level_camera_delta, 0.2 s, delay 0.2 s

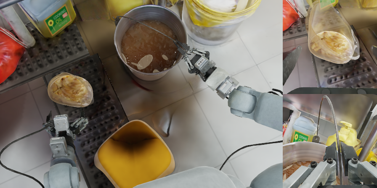R 117 1093 471, -71 -2 70, 66 -36 66, 8. L -260 1192 264, -12 55 83, 99 1 14, 101. Camera 1437, 0 97 26, 100 0 0

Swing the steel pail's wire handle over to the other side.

R518501531475502524498
